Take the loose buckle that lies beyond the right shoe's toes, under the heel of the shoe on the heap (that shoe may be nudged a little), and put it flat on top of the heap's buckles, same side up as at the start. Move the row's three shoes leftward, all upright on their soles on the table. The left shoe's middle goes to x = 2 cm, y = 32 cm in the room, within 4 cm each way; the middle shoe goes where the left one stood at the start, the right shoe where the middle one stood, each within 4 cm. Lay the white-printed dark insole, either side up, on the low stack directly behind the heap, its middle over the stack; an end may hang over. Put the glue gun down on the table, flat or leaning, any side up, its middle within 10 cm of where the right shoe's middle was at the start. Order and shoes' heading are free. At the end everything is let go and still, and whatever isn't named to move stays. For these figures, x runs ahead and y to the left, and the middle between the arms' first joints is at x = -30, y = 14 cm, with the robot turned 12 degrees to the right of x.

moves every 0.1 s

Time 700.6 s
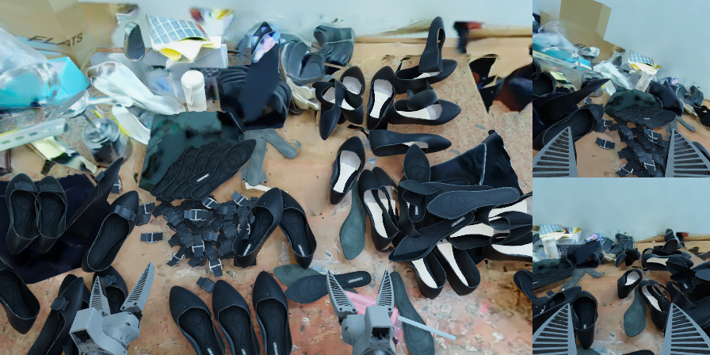C561 R549767335502536593600499499119e528724175 L418766339499536593595470513119e437725174

L505507494497498499460
L510514489494497497460
L514524480489495496460e490485491
L518532474486493495466e486486491
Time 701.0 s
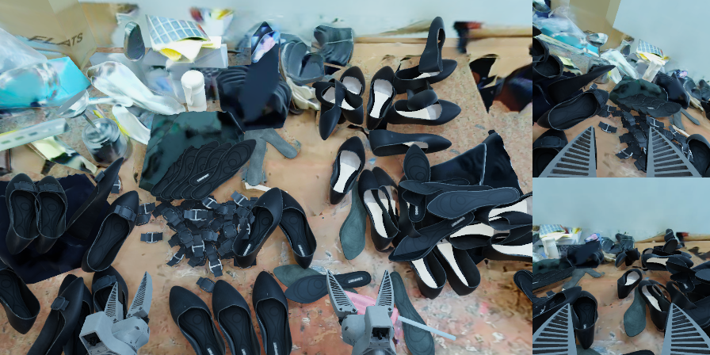C561 R549767335502536593600499499119e528724175 L423773334495546589592467522056e437723173

L526537469484493493476
L527539467483492492495
L524539467482492493500e504502502
L523539467482491494500e503509505
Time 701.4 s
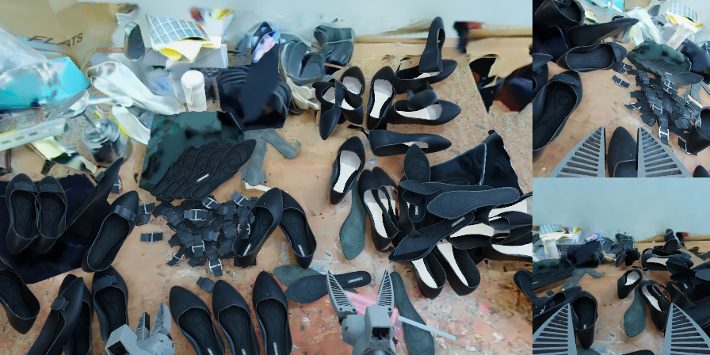C561 R549767335502536593600499499119e528724175 L434789321491567574584465542040e439721173

L526533473485493494500
L523531475487494493500
L516523482490495495500e507508506
L512516487493496497500e497511505
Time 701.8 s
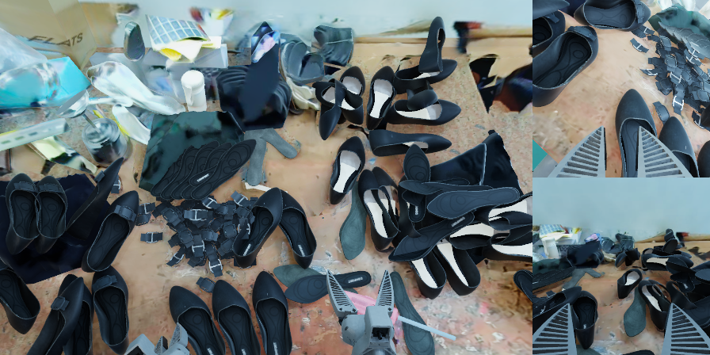C561 R549767335502536593600499499119e528724175 L442801311491579560577467555040e443724175

L507507496497499498500
L502502500
hold
hold
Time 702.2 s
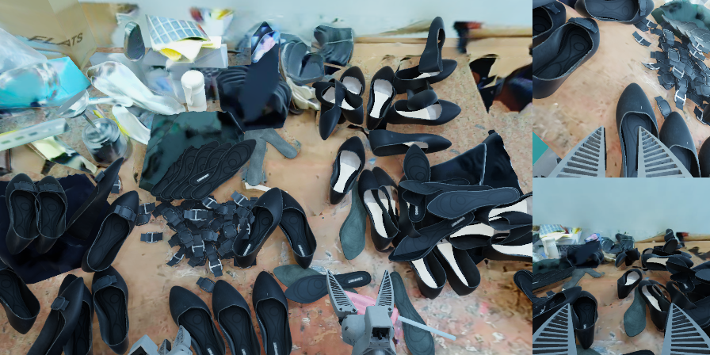C561 R549767335502536593600499499119e528724175 L443802311492581559576467555040e443726176

hold
L502509505499500502500
L503520510498500504500
L502527512498500505500e496531520
L502528513498499504500e492530520
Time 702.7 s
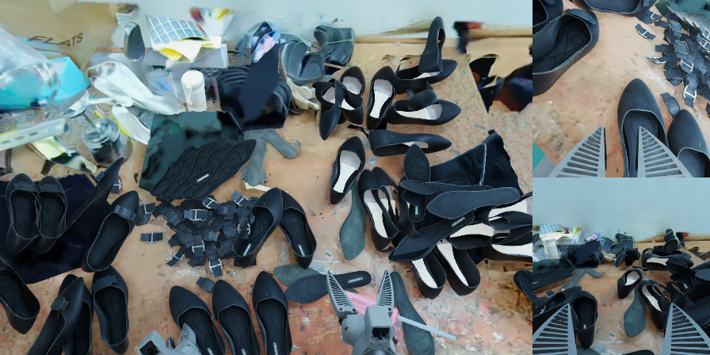C561 R549767335502536593600499499119e528724175 L444811314488582556578473557040e443733181

L503524513
L503520511
L502510506500500500461
L502502503500500500461e489506503
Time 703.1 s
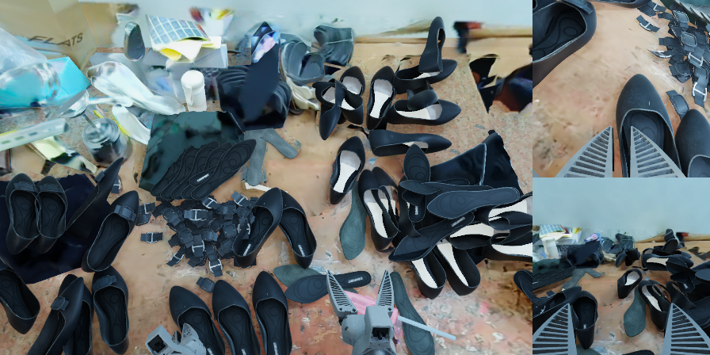C561 R549767335502536593600499499119e528724175 L444817317486582556578474557019e442739185

L501500501500501500482e488504501
L499500501501501500492
L499500500501500500492
L499500500500500500492
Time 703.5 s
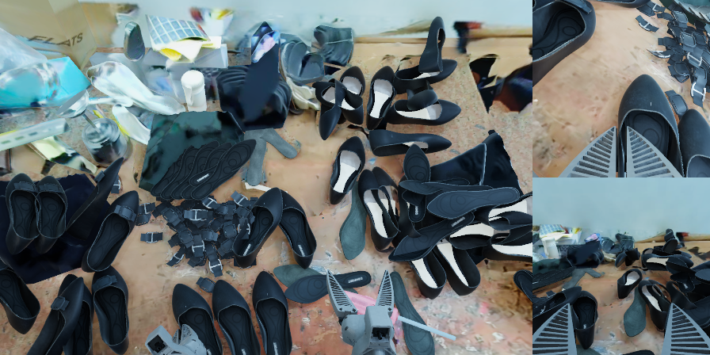C561 R549767335502536593600499499119e528724175 L445817317487582556578473557009e440740185

hold
hold
hold
hold
L496489499
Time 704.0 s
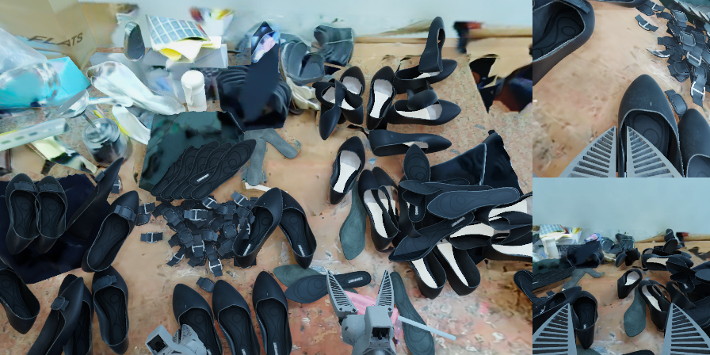C561 R549767335502536593600499499119e528724175 L445817317487582556578474557009e440740185

L492477498
L474481499498507503492
L457490500496514506492
L453494503497516506492
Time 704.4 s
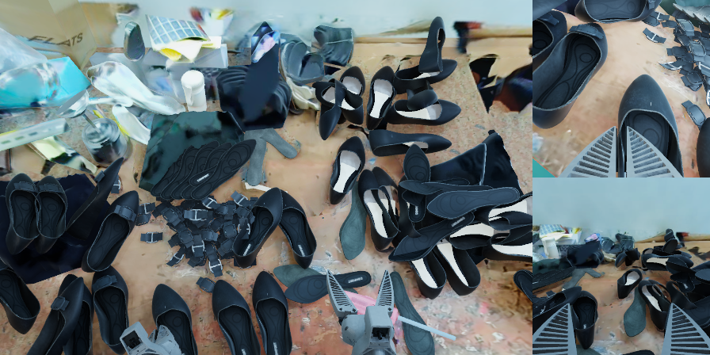C561 R549767335502536593600499499119e528724175 L429811315487584553586482548009e436742187

L458496505498517505492e474523520
L471503505498512504492e467516514
L484507506500508502492
L490514502500504501492
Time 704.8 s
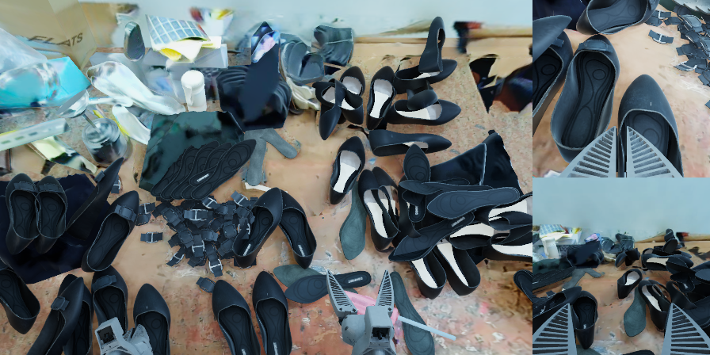C561 R549767335502536593600499499119e528724175 L417813316491584553592487536009e425746191

L495516500
L497511498e480494496
L498505498e486497499
hold
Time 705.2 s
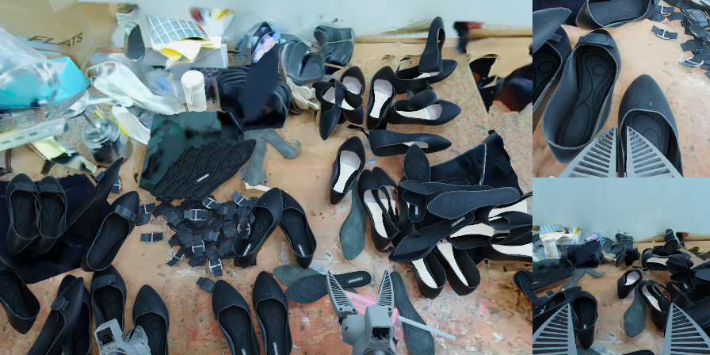C561 R549767335502536593600499499119e528724175 L416817316491584553593487535009e419745189

hold
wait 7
L501500500500500500523
L501500500500500500523
L499487501500500500518
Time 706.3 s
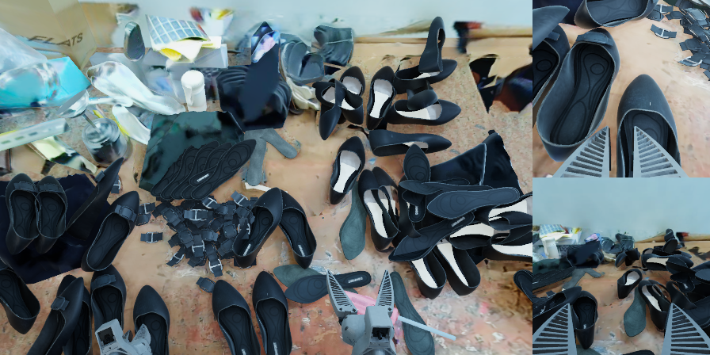C561 R549767335502536593600499499119e528724175 L416816316491584553593487535029e420745190

L498474502e504511511
L513467504501500499512e511513513
L526468503501500498511
L546479501502499496506
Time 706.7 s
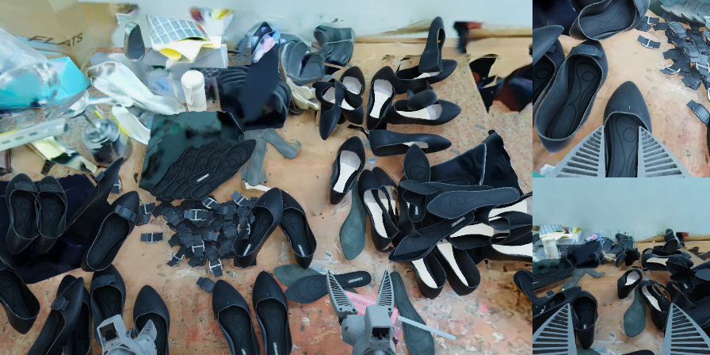C561 R549767335502536593600499499119e528724175 L425805317494584554592484535040e424748193

L558491500503499495500
L559497495502498495500e497486484
L559498493502499495500
L555499494502499495500
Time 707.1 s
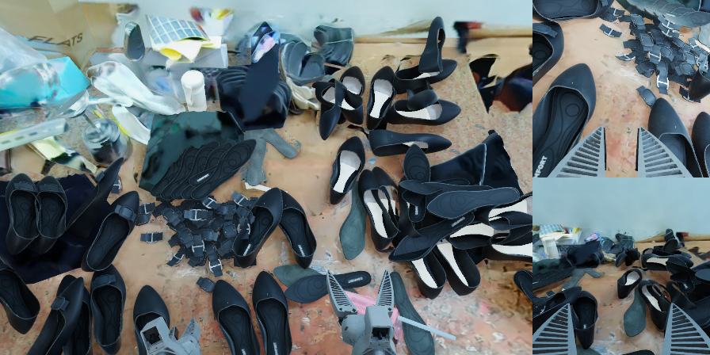C561 R549767335502536593600499499119e528724175 L452802316501582557590474536040e426745189

L551500495502499496500e516494494
L537500497501499498500e524494494
L527501497500499497500
L512500500
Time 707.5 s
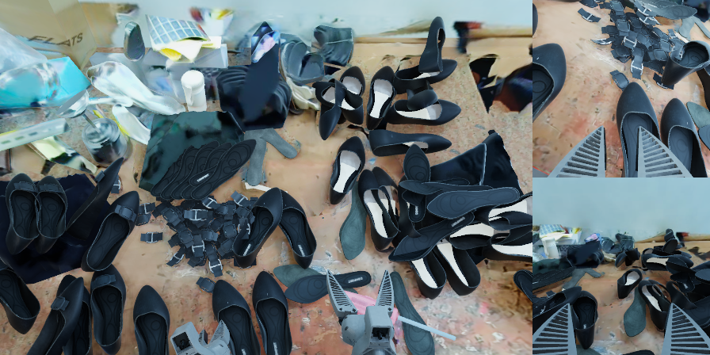C561 R549767335502536593600499499119e528724175 L466802315504581558588470536040e431744188

Le506497497
L498500501e505497497
hold
hold
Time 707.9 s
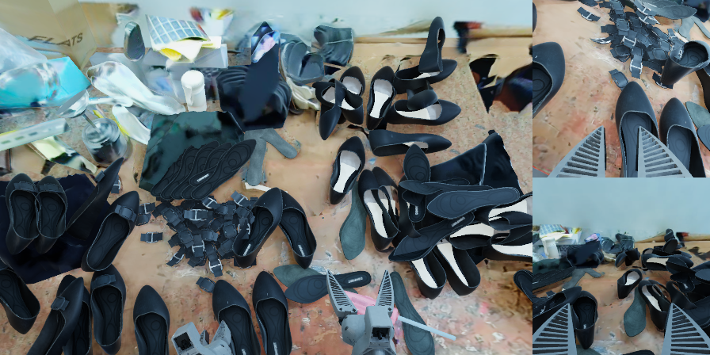C561 R549767335502536593600499499119e528724175 L467802315504581558588470536040e432743188

hold
hold
hold
hold
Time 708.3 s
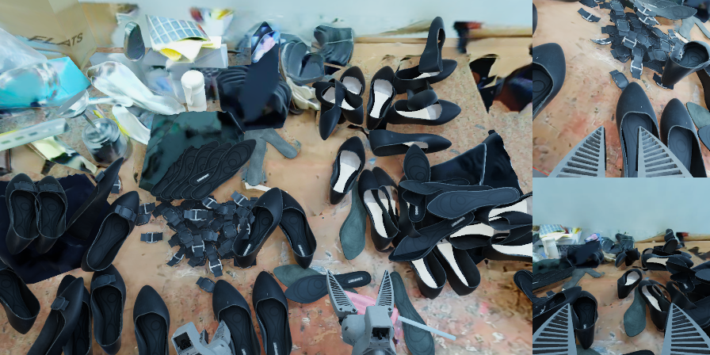C561 R549767335502536593600499499119e528724175 L467802315504581558588470536040e432744188

L502510505500498500500
L504521509500497501500
L505527512
L505528512501498500500e517500503
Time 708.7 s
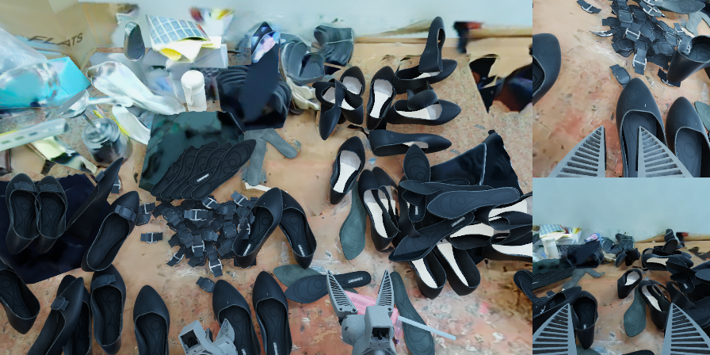C561 R549767335502536593600499499119e528724175 L468810318501581559588471538040e434745190

L504524511e518499501
L505522506
L501512504500499500460
L499503503500499500460
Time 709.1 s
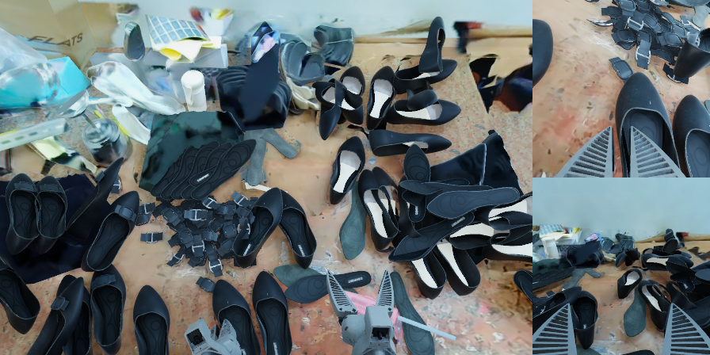C561 R549767335502536593600499499119e528724175 L469817320501581558587471539015e438746191

L499499502500500500481
L499500501500500500491
L499499501500499500491
L500499501500499500491
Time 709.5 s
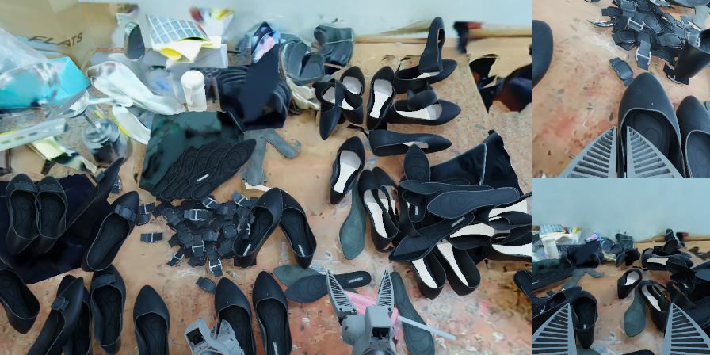C561 R549767335502536593600499499119e528724175 L469817320501581558587471540010e438746191

hold
hold
hold
L496490499
L494479499
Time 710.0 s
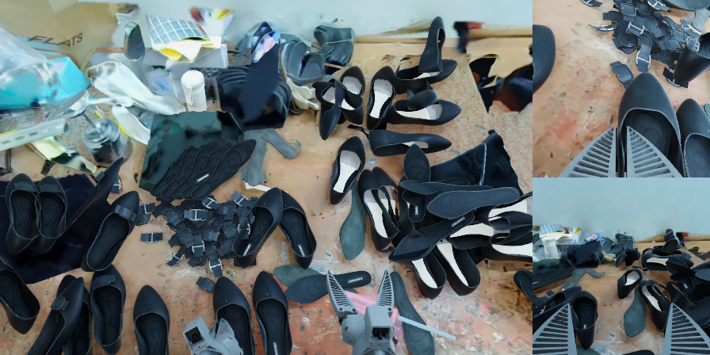C561 R549767335502536593600499499119e528724175 L468814321500581559587471540010e439745191

L477482493498497504491
L462489487496493507491
L455496485495491509491e521489494
Re500500500 L475500491496495505491e513494498
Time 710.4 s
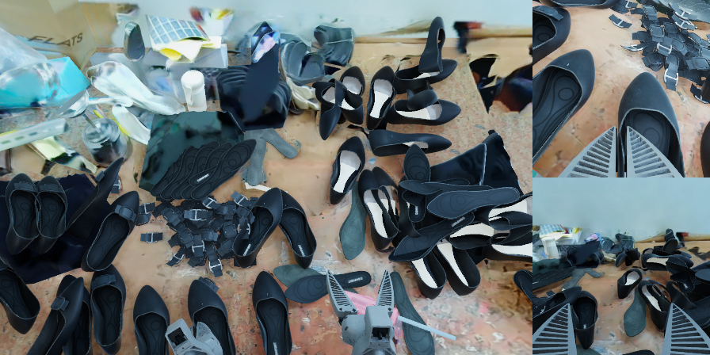C561 R549767335502536593600499499119e528724175 L454810317487583554585482549010e443743189

L478502491496495504491
L477507493497495504491
L481511495498496503491
L489515496e504494496
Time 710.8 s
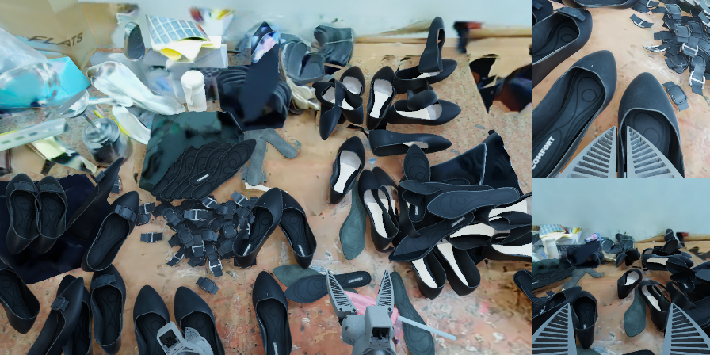C561 R549767335502536593600499499119e528724175 L446813314480584550583487554010e444743189

L494516498e502494495
L497511497
L499504499
hold
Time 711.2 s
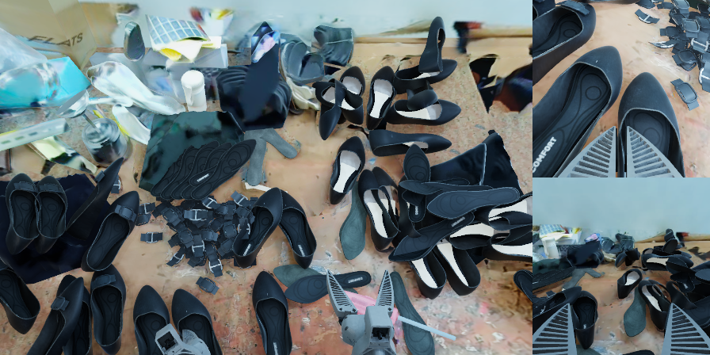C561 R549767335502536593600499499119e528724175 L444817314480584550583488555010e445742189

hold
hold
R494504498496498500460 L501500500500501500522
R487508495492496499460 L501500499500501500522
R478512493487494498460 L500489500500500500518
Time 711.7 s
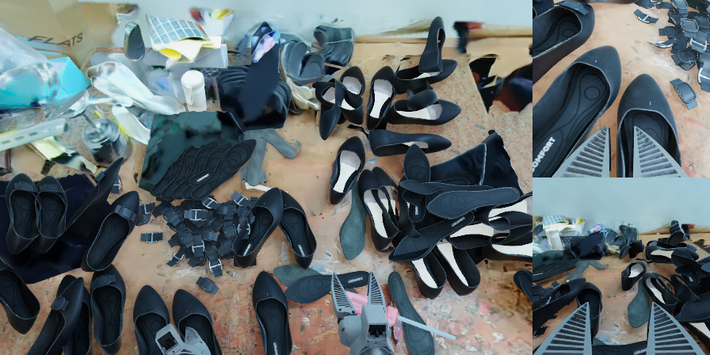C561 R547769334500541591600498501075e529726176 L445817314480584550583488554027e444742188

R472517491486492498466 L499479501
R482507496491494498476 L498485500
R480510493488494498500e632529542 L493480503501501502500
R473519486482492497500e625553576 L489469505502502503500
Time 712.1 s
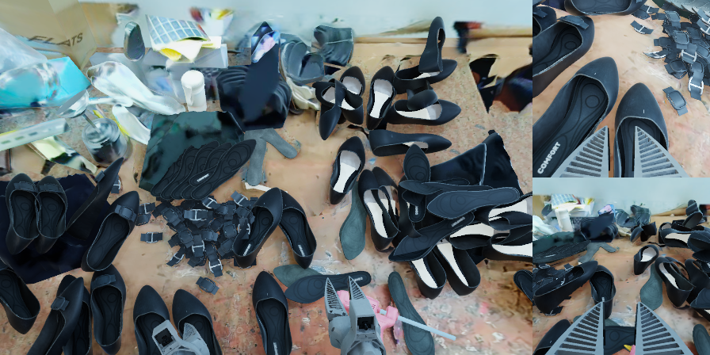C561 R539774332494554584600500507040e547734181 L444808315480584551584487553030e445742189

R460534473483491495500e609522549 L477467512507505509500e489501497
R453546462486491492500e594492527 L467471518511508514500e469499490
R454554455490492491500e573471508 L469476518511509514500
R459552457495494495500e542468497 L470479517510508514500
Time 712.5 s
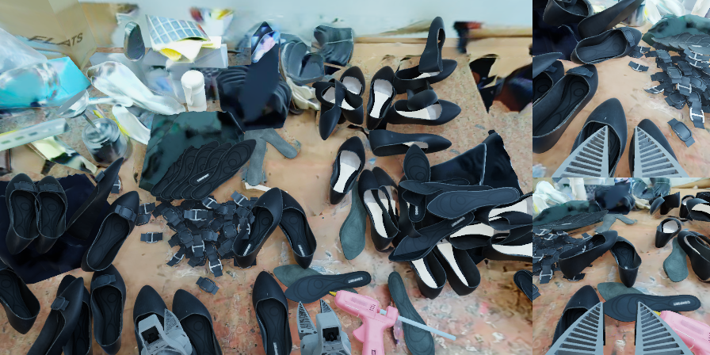C561 R524787322491564576599497514040e572734188 L433797321473573562589495545030e436742186

R470542467498497498500 L478484513508506510500
R475535473 L485489509505505507500
R482525482 L493495504502503504500e496494495
R489517490 L498497501e505495495
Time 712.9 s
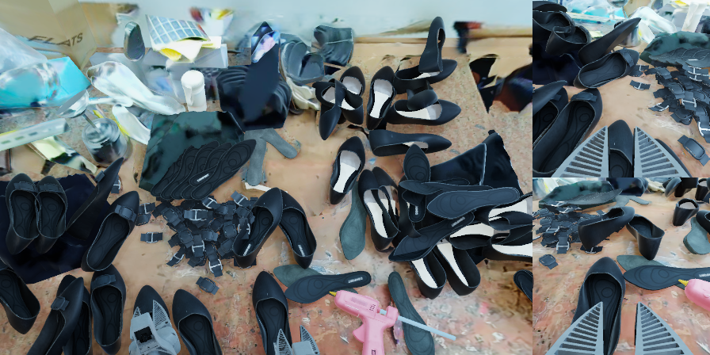C561 R513803309490566575599496516040e576728186 L426792325470565570592501539030e427740185

R495508496e492501496
R499502500e493500496
hold
R500501498
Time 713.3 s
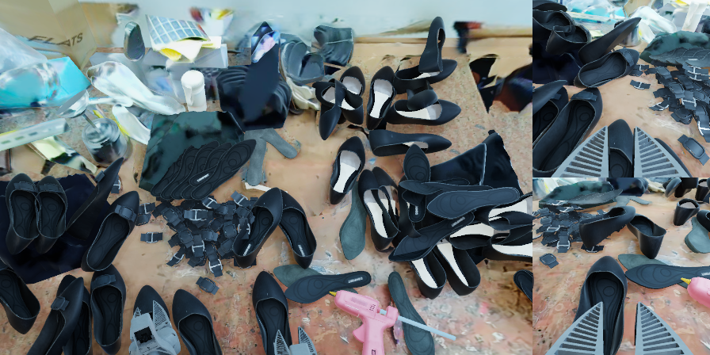C561 R512804309491565575599496516040e574728185 L426792325470565570592501539030e428740184

R500501498
hold
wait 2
R499510506499500499500
R499519513
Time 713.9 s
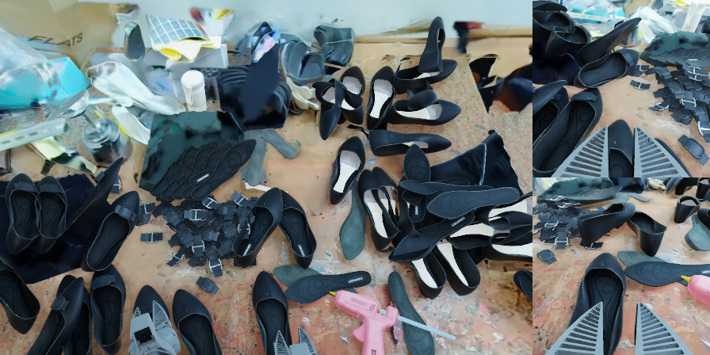C561 R512806310491566575599495516040e573730185 L426792325470565570592501539030e428740184

R497523519500501500500
R496523521e479526511
R496520519e481522510
R498516518
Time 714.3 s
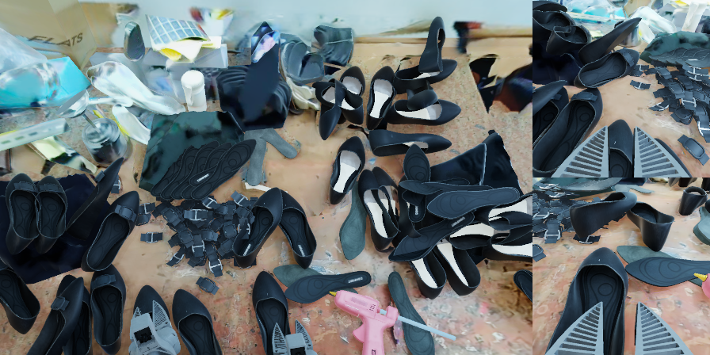C561 R511816317492566574599495516040e567738189 L426792325470565570592501539030e428740184

R499507512500501500460
R498501505500501500460
R498499501500500500480
R499499501500500500484
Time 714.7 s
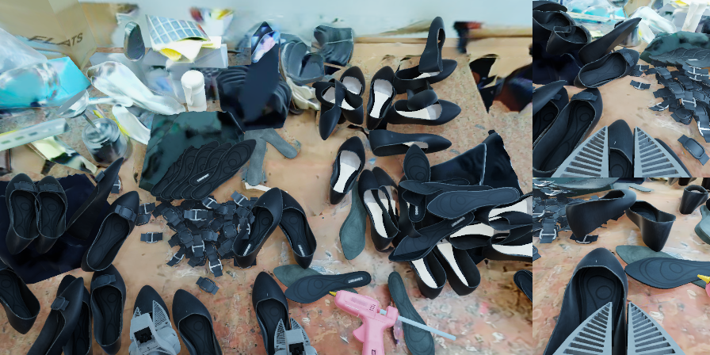C561 R511817318493567574599494515017e565741190 L426792325470565570592501539030e428740184

R499499501500500500484
R499499501500500500484
hold
hold
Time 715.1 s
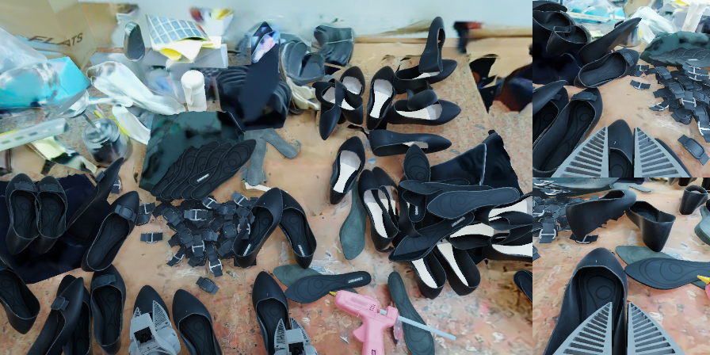C561 R511817319493567574599494515017e565741191 L426792325470565570592501539030e428740184

hold
R496490500
R494480499
R478481497500495501490
R462487494500489501490
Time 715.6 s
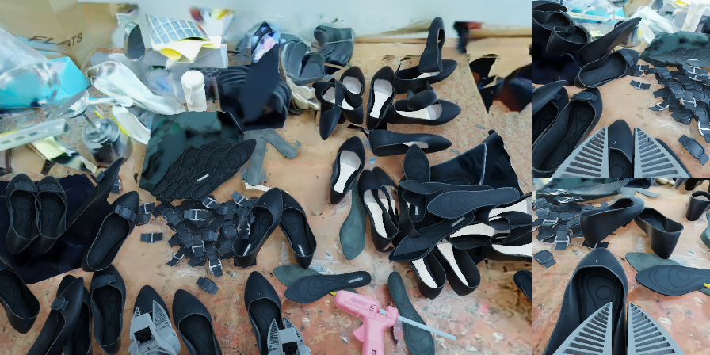C561 R507811317490567574598495517017e564742191 L426792325470565570592501539030e428740184

R459494495501487500490
R463499497502487499490
R475507498501491499490
R486512500501495499490e497506505
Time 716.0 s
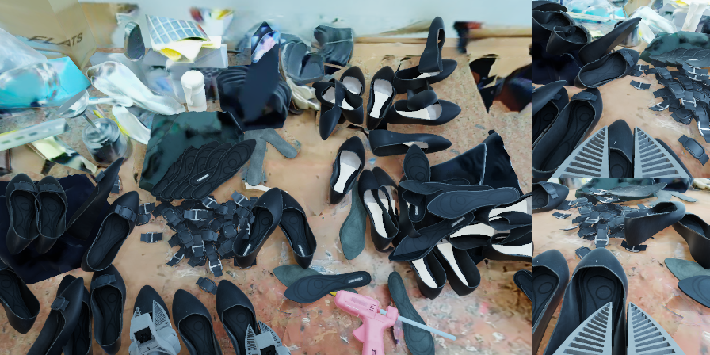C561 R491812315478567571594495534017e566746196 L426792325470565570592501539030e428740184

R492515500e495503501
R493515500
R497508501
R499502502
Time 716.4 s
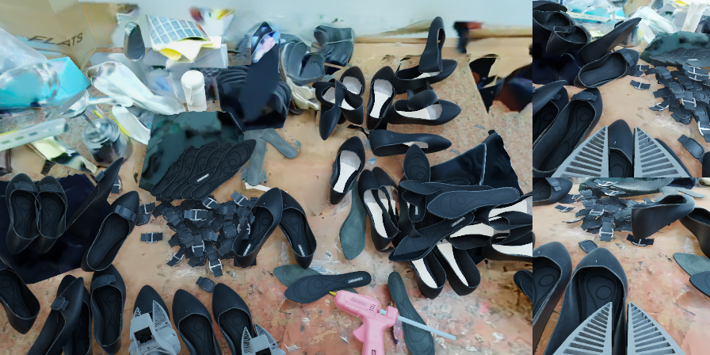C561 R489816314477566571593495535017e565746196 L426792325470565570592501539030e428740184

hold
hold
R500500501500500500523
R500500501500500500523
R500490504500500500520
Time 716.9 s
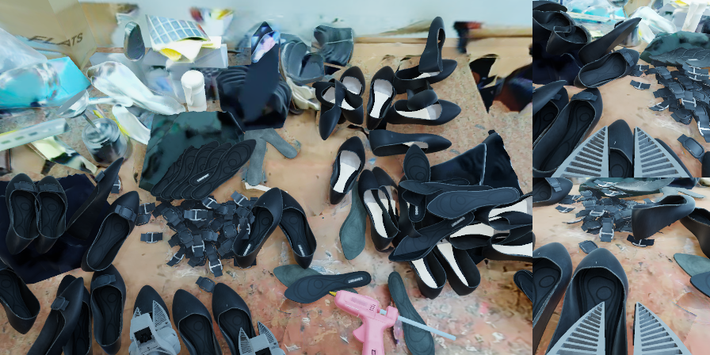C561 R489816314477566571593495535037e564747196 L426792325470565570592501539030e428740184

R499481508
R498473518501502500540
R498470525501503500540
R495482539502510501527
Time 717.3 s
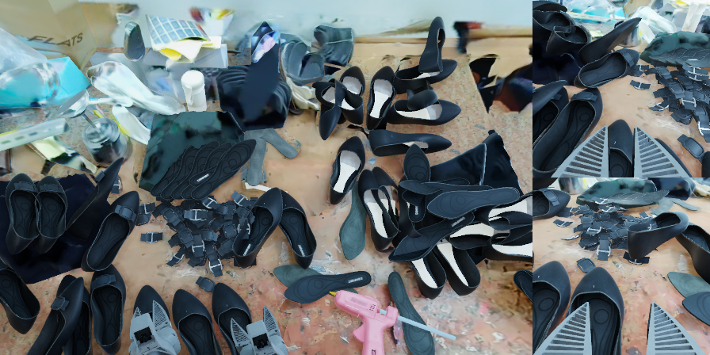C561 R488807320478566572594494534075e558751199 L426792325470565570592501539030e428740184

R493496550504516502509
R493505552505517502500
R493505550505516503500
R495504537504512502500e455503512
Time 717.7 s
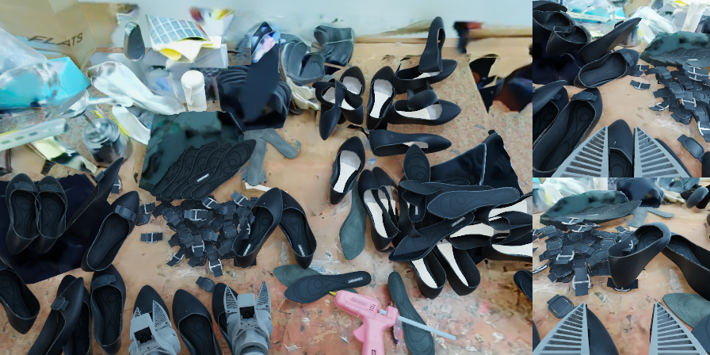C561 R485809341495561579599495510083e537758207 L426792325470565570592501539030e428740184

R496502526503509501500e463498506
R496502511500504502500
R498500503
hold
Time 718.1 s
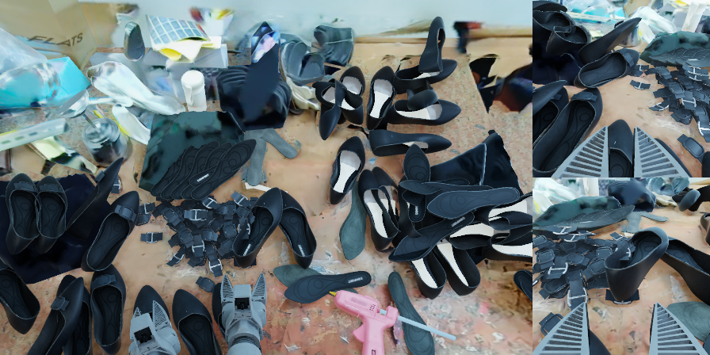C561 R483809345498559580600496505083e529757209 L426792325470565570592501539030e428740184

R502501500
R502501500
R502501500
R502501500
hold
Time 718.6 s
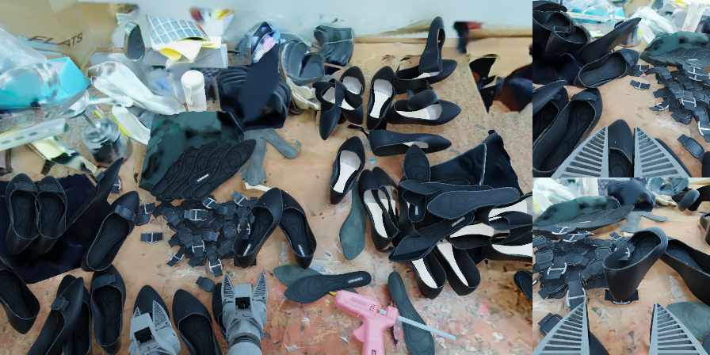C561 R484809346499560580600496505083e529758209 L426792325470565570592501539030e428740184

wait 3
R500506508
R500511516
R499513522
R499512525502501501500
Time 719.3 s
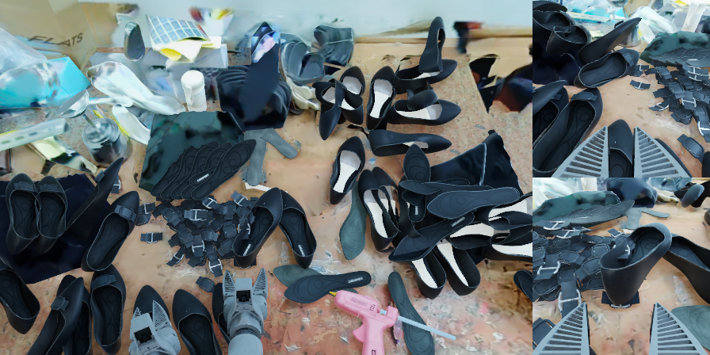C561 R484813350499560580600496505083e528759213 L426792325470565570592501539030e428740184

R499510521e493503512
R499507516e493502510
R500506513
R501506514
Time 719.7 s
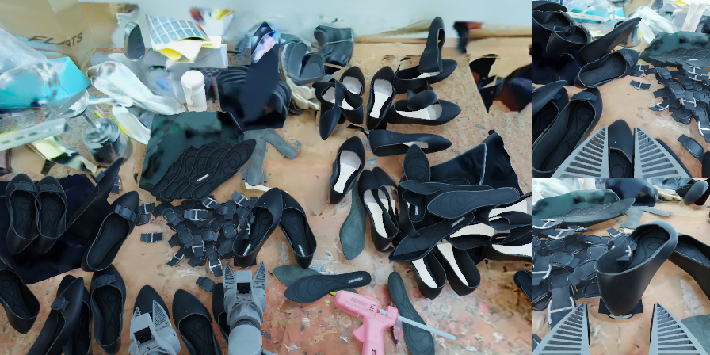C561 R484818357499559580600497504083e526761218 L426792325470565570592501539030e428740184

R500506514
R499505513
R499502508500500500495
R500499504500500500495
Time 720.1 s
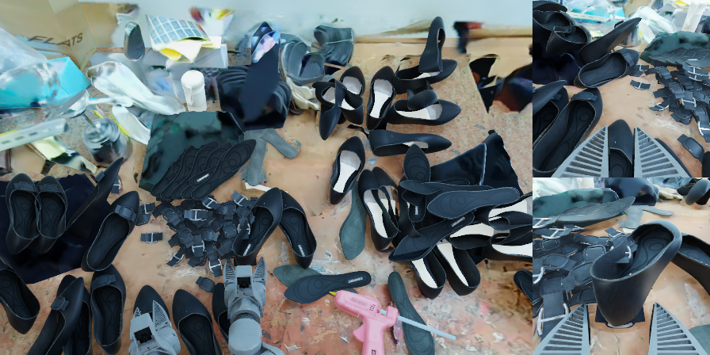C561 R484820360499559581600497504081e525762221 L426792325470565570592501539030e428740184

R500499502500500500489
R500499501501500500489
R500499501501500500489
R500500501500500500489
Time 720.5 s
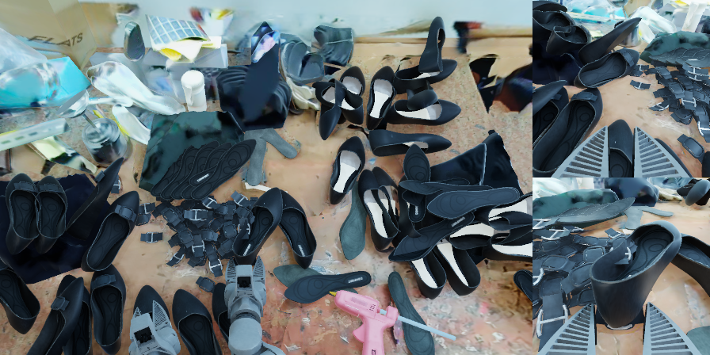C561 R484820361499559581600497504061e525762221 L426792325470565570592501539030e428740184

R499500500500500500489
R500500500500500500489
R500500500500500500489
R500500500500500500495
